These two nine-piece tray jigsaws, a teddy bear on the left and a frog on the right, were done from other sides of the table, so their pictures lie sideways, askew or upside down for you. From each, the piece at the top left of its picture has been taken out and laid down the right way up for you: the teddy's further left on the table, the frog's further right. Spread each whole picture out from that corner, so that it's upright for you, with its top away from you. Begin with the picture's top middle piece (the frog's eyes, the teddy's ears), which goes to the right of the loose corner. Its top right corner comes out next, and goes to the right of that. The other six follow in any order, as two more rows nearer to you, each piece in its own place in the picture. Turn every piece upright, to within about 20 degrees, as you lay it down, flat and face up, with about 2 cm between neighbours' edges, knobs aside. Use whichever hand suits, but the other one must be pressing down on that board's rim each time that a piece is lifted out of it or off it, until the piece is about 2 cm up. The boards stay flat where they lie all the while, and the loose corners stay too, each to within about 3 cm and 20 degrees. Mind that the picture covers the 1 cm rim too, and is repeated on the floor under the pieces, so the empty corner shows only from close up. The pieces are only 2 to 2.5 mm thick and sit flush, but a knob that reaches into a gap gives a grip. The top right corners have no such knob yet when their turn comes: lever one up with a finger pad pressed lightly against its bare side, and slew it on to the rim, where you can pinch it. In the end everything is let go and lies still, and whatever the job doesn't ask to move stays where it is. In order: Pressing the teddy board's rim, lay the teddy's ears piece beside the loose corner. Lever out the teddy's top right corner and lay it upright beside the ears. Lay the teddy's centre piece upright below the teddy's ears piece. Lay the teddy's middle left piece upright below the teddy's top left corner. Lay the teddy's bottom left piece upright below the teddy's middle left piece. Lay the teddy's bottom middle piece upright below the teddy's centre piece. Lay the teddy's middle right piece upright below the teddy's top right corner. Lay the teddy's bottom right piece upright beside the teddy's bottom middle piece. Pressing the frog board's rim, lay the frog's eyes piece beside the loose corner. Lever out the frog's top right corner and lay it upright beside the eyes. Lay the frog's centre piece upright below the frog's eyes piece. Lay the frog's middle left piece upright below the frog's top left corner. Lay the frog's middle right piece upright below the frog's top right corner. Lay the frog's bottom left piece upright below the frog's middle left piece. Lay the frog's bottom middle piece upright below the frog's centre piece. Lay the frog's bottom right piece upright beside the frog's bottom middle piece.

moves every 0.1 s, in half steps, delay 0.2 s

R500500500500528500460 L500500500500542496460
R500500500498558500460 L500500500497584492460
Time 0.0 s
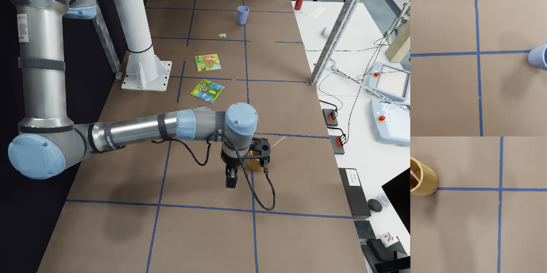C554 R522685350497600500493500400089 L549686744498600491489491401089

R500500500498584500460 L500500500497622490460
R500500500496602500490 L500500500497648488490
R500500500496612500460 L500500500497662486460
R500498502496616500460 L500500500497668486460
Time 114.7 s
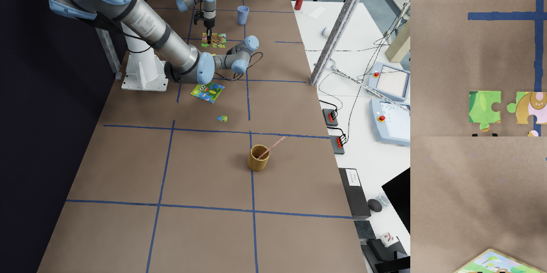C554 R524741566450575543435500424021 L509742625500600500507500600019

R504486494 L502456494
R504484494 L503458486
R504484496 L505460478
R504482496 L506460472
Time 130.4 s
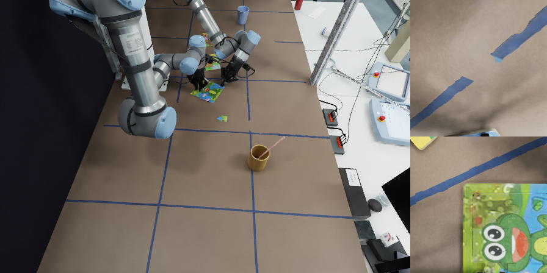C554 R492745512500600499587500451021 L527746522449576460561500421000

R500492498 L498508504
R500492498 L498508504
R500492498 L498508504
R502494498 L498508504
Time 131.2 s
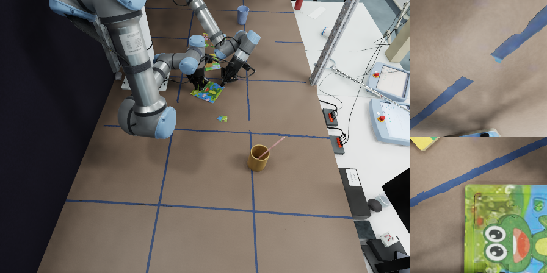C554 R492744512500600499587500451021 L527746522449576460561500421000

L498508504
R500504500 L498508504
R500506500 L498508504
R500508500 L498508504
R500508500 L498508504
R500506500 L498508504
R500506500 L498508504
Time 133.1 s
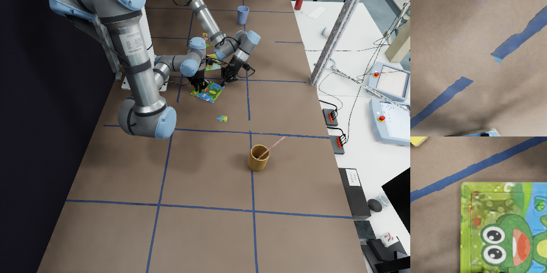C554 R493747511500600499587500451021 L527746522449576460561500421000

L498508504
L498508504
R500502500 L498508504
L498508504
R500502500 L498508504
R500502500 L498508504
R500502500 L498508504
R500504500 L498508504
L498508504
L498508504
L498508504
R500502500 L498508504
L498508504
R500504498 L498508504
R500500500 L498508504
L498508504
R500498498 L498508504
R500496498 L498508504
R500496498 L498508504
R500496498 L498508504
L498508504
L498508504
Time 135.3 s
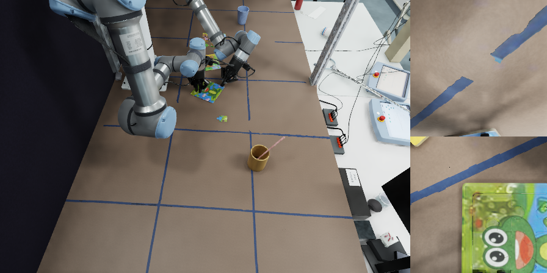C554 R493748512500600500587500451021 L527746522449576460561500421000

L498508504
L498508504
L498508504
L498508504
L498508504
L498508504
L498508504
L498508504
L498508504
R500502500 L498508504
R500504502 L498508504
L498508504
L498508504
L498508504
L498508504
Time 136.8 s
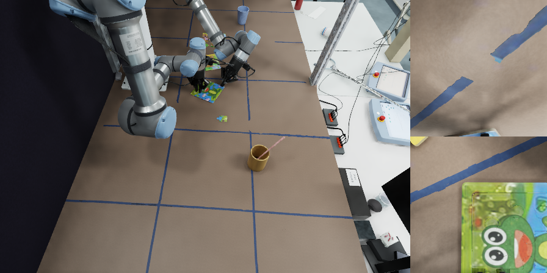C554 R493748512500600499587500451021 L527746522449576460561500421000

R500500502500500500479 L498508504
R498500500500500500479 L498508504
R498500498500500500479 L498508504
L498508504
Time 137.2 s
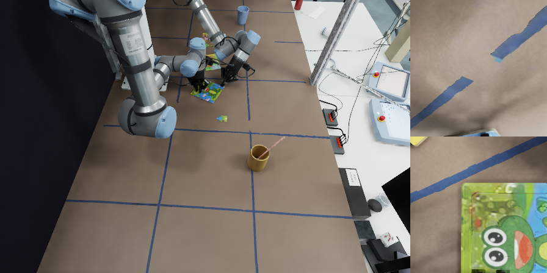C554 R493748512500600499587500451021 L527746522449576460561500421000

R500500498500500500487 L498508504
R500500498500500500489 L498508504
R500494498500500500489 L498508504
R500490498500500500488 L498508504
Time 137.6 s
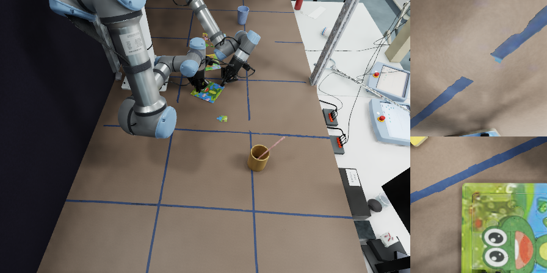C554 R493748512500600499587500451012 L527746522449576460561500421000

R500464498 L498508504
R500438498 L498508504
R500444498500538500490 L498508504
R502456498500576500490 L498508504
R502472498500612500490 L498508504
R502486500500636500490 L498508504
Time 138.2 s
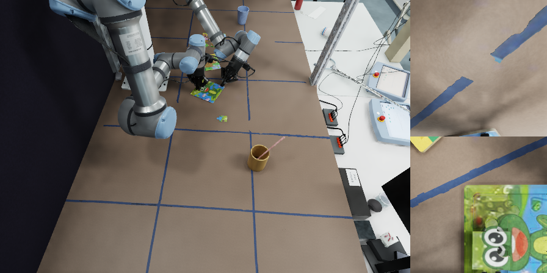C554 R492743512500600500585500448012 L527746522449576460561500421000

R502492500500648500490 L498508504
R502496500500654500490 L498508504
R502498500500656500490 L498508504
R500498498500656500490 L498508504
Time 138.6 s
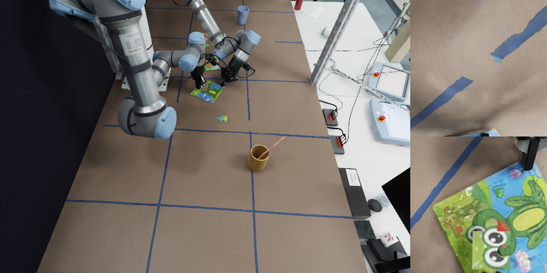C554 R492740512500600500548500412012 L527746522449576460561500421000

R500498498500656500490 L498508504
R500498498500658500490 L498508504
R500498500500620500490 L498508504
R500500500500582500490 L498508504
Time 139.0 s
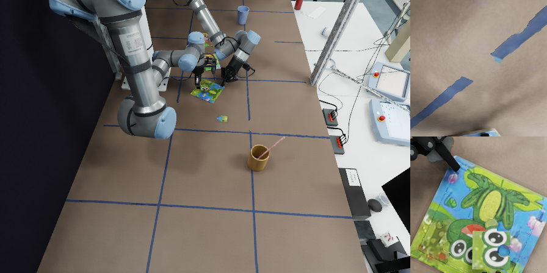C554 R493740512500600500485500401012 L527746522449576460561500421000

R500500500500546500490 L498508504
R500500500500522500490 L498508504
R500500500500510500490 L498508504
L498508504
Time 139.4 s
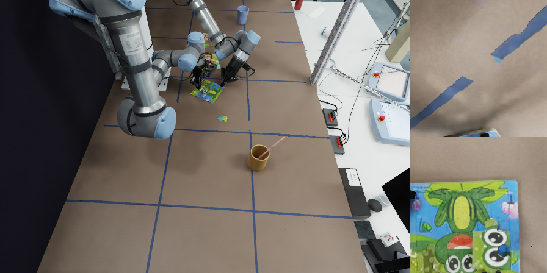C554 R493740512500600500447500415012 L527746522449576460561500421000

L498508504
L498508504
L498508504
R508500493500504500490 L498508504
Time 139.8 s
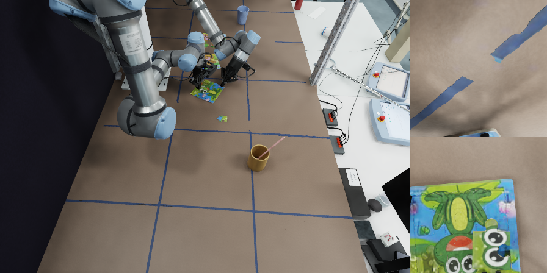C554 R493740512500600500444500417012 L527746522449576460561500421000

R524506470500516500490 L498508504
R552514436500536500490 L498508504
R581524394498558500490 L498508504
R607530353498580500490 L498508504
R624532317498596500490 L498508504
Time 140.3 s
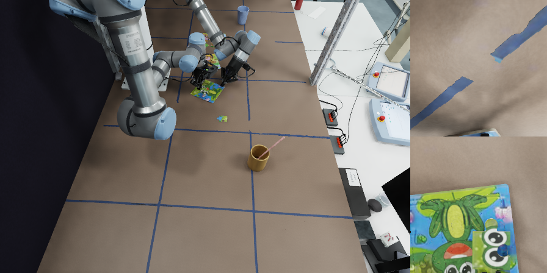C554 R495741509500600500439500421012 L527746522449576460561500421000

R632528289498610500490 L498508504
R629524273500614498490 L498508504
R598516321500590498490 L498508504
R587510324500586498490 L498508504
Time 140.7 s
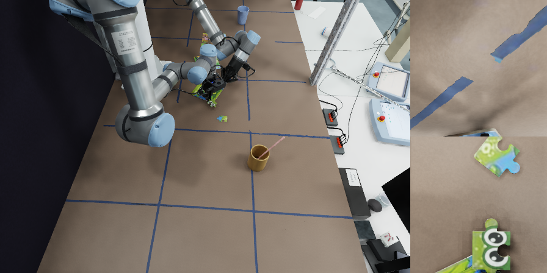C554 R509744489499600499414499449012 L527746522449576460561500421000

R573506337502580500490 L498508504
R564502347502574500490 L498508504
R550500374502560500490 L498508504
R534500412502540500490 L498508504
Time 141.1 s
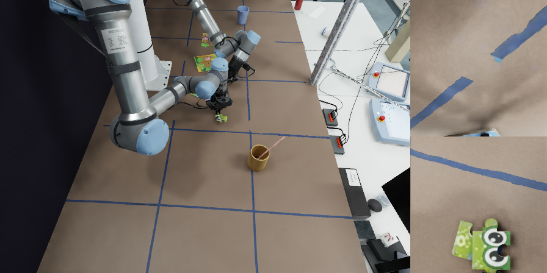C554 R521746467500600499401500484012 L527746522449576460561500421000

R521500447500524500490 L498508504
R512500471500512500490 L498508504
R505500486500506500490 L498508504
R503500492 L498508504
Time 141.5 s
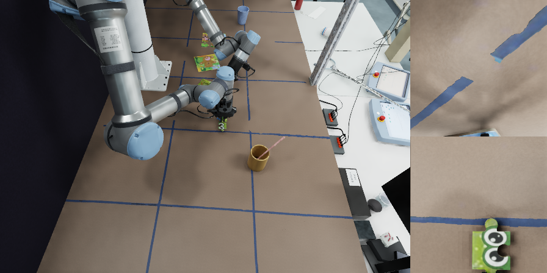C554 R525746456500600500400500504012 L527746522449576460561500421000

R502500494 L498508504
R502502496 L498508504
L498508504
L498508504
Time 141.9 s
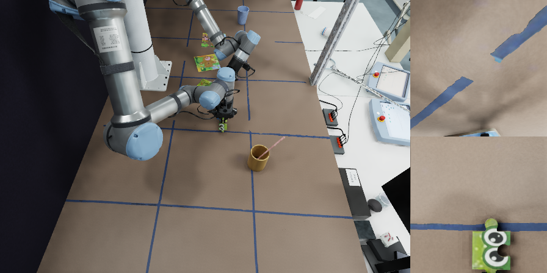C554 R526746454500600500400500506012 L527746522449576460561500421000

L498508504
L498508504
L498508504
R500502502 L498508504
R500504502 L498508504
R500506502 L498508504
R500508502 L498508504
R498506502500500500514 L498508504
R498506502500500500509 L498508504
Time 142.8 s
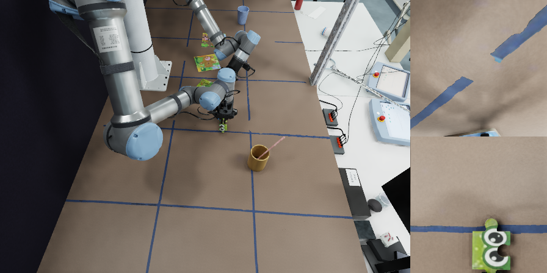C554 R526746454500600500400500506012 L527746522449576460561500421000

R498502502500500500509 L498508504
R498498502500500500509 L498508504
R500480502500500500540 L498508504
R500462502500500500538 L498508504
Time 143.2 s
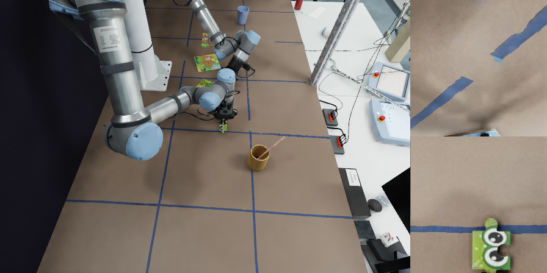C554 R526747454500600500400500506018 L527746522449576460561500421000

R495444516500500500540 L498508504
R490432531500500500540 L498508504
R490446529500500500533 L498508504
R492460525500500500517 L498508504
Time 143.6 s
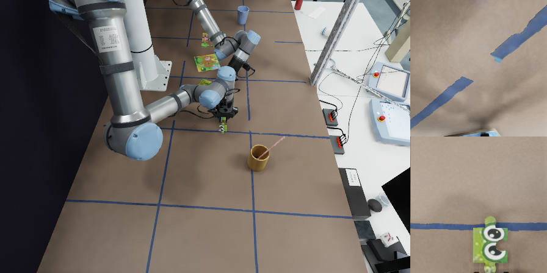C554 R526744455500600500400500506037 L527746522449576460561500421000

R495476516 L498508504
R497486508 L498508504
R498492506 L498508504
R498496504 L498508504
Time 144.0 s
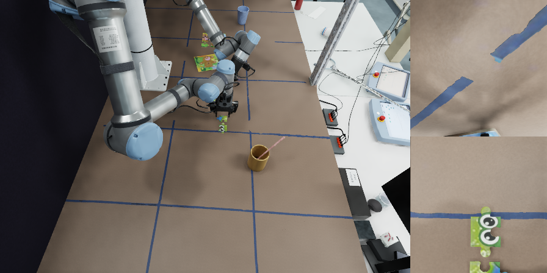C554 R525738457500600500400500506062 L527746522449576460561500421000

L498508504
L498508504
L498508504
L498508504
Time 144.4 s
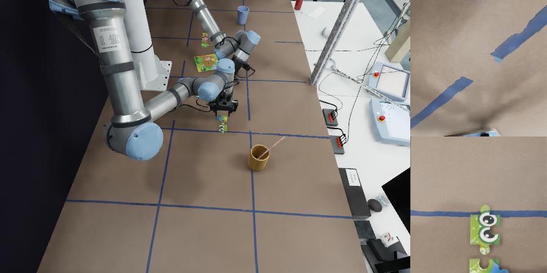C554 R525738458500600500400500506062 L527746522449576460561500421000

L498508504
L498508504
R501504508500496500500 L498508504
R498510534500484500500 L498508504
R493520573500464500500 L498508504
R484532619498444500500 L498508504
R471540666498422500500 L498508504
R458544707498406500500 L498508504
R440544740498394502500 L498508504
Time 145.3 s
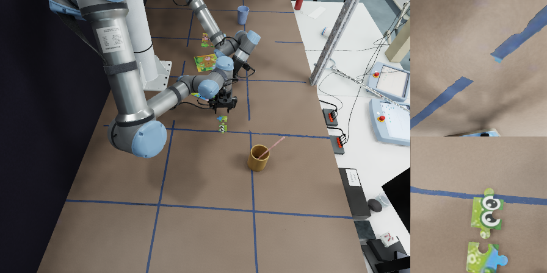C554 R524739466500600500400500494062 L527746522449576460561500421000

R449534692498414502500 L498508504
R437530703500412502500 L498508504
R425524705500410500500 L498508504
R414518716502406500500 L498508504
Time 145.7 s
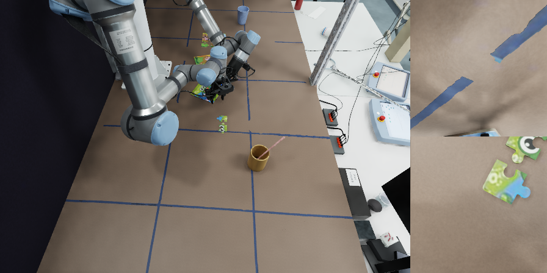C554 R518744491500600499410499456062 L527746522449576460561500421000

R410512712502408500500 L498508504
R414508686502418500500 L498508504
R431504643500438500500 L498508504
R452502593500458500500 L498508504
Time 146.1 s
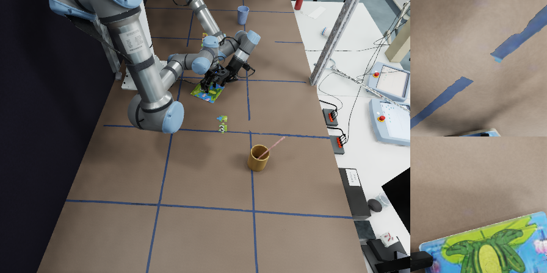C554 R509747516500600500433500426062 L527746522449576460561500421000

R471500554500476500500 L498508504
R486500527500488500500 L498508504
R493500513500494500500 L498508504
R498502504 L498508504
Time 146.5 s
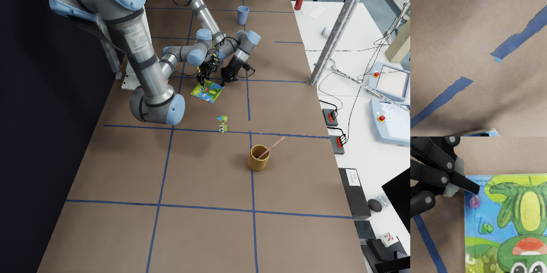C554 R502747530500600500449500414062 L527746522449576460561500421000

L498508504
L498508504
L498508504
L498508504
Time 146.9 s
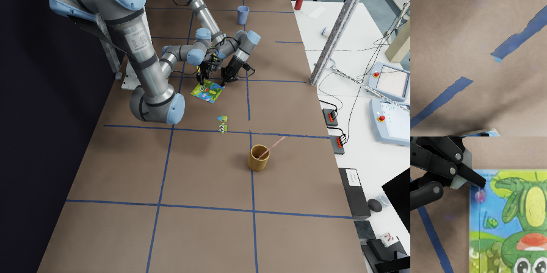C554 R501747531500600500451500413062 L527746522449576460561500421000

L498508504
L498508504
L498508504
R500506500 L498508504
R500514500 L498508504
R500514500 L498508504
R500512500 L498508504
R500508502 L498508504
R500504504 L498508504
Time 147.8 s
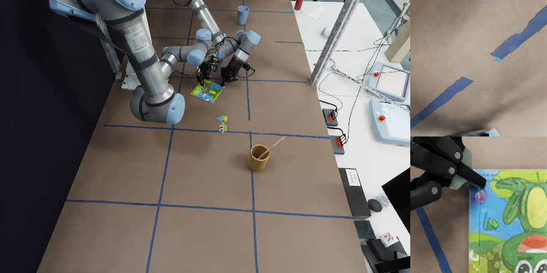C554 R502748531500600500451500413062 L527746522449576460561500421000

R501502508 L498508504
R503500510 L498508504
R503496510 L498508504
R501492508 L498508504
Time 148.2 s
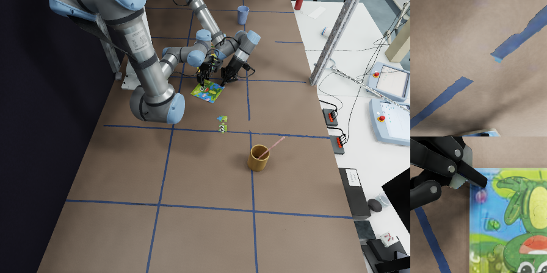C554 R502749531500600500451500413062 L527746522449576460561500421000

R501484508 L498508504
R503478510 L498508504
R499478510 L498508504
R495482510 L498508504
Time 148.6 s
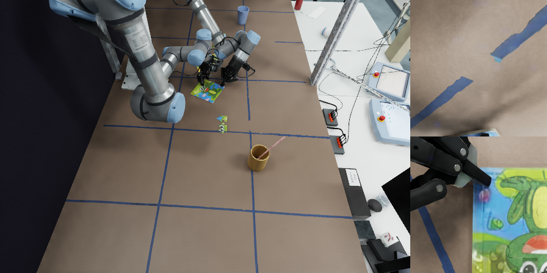C554 R502749532500600500451500413062 L527746522449576460561500421000

R493488509 L498508504
R491494509 L498508504
R489498509 L498508504
R488500507 L498508504
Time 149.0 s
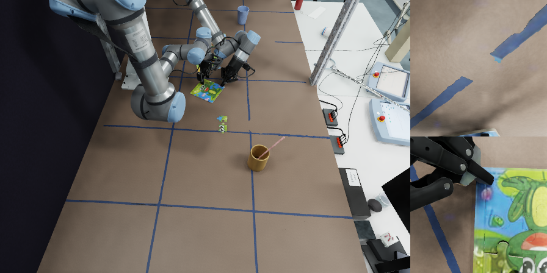C554 R502747533500600500451500413062 L527746522449576460561500421000

R488500507 L498508504
R490500507 L498508504
R492498503500500500488 L498508504
R494496500500500500488 L498508504
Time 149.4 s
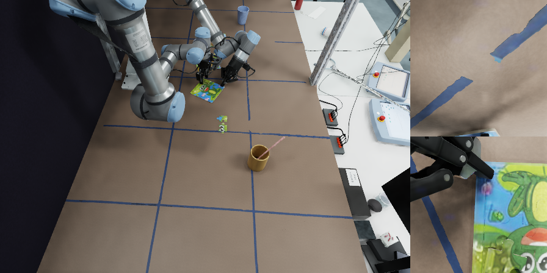C554 R500748534500600500451500413062 L527746522449576460561500421000

R494494498500500500488 L498508504
R494494496 L498508504
R494494496500500500493 L498508506
R494494494 L498508506
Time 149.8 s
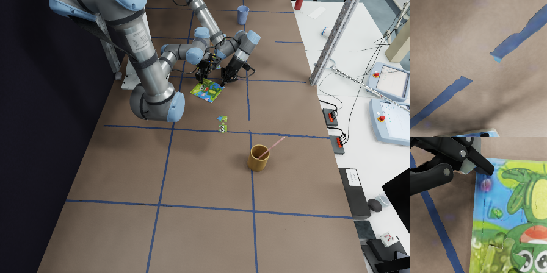C554 R500748534500600500451500413053 L527746522449576460561500421000

R492494495 L498508506
R491494493 L498508506
R491494493 L498508506
R493494492 L498508506
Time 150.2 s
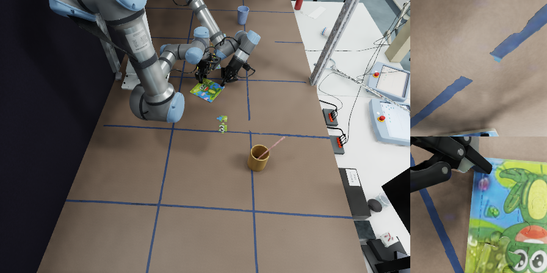C554 R499747534500600500451500413050 L527746522449576460561500421000

R493494492 L498508506
R496494494 L498508506
R496496496 L498508506
R498496496 L498508506
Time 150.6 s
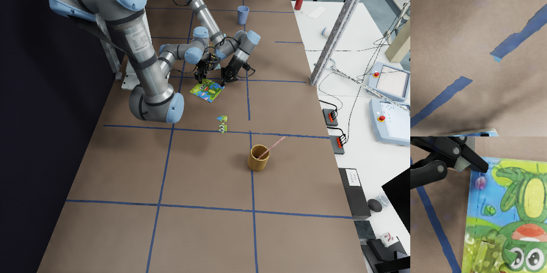C554 R498747533500600500451500413050 L527746522449576460561500421000

R498498498 L498508506
L498508506
L498508506
L498508506
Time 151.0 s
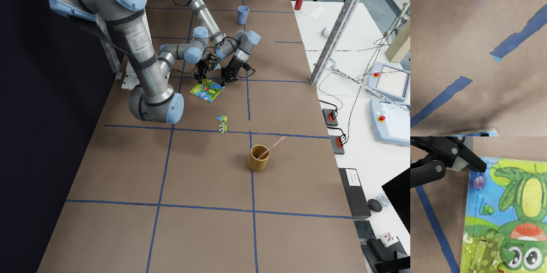C554 R498746533500600500451500413050 L527746522449576460561500421000

L498508506
R502500498500506500500 L498508506
R508500495500520500500 L498508506
R515502491500538500500 L498508506
R521502489500554500500 L498508506
R525502486500562500500 L498508506
R523504486500554500500 L498508506
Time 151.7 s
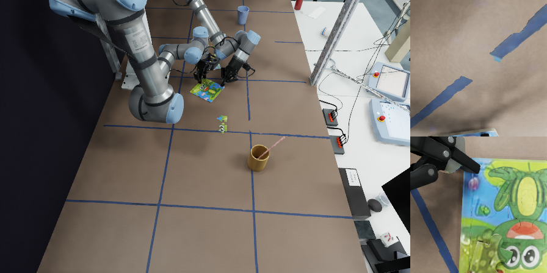C554 R498746533500600500445500416050 L527746522449576460561500421000

R517504491500540500500 L498508506
R512502493500524500500 L498508506
R508502495500514500500 L498508506
R506502498500506500500 L498508506
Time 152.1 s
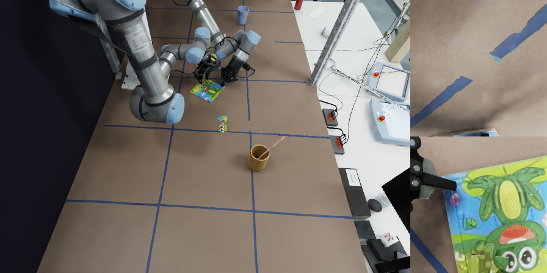C554 R501746531500600500428500431050 L527746522449576460561500421000

R504502498 L498508506
L498508506
L498508506
L498508506
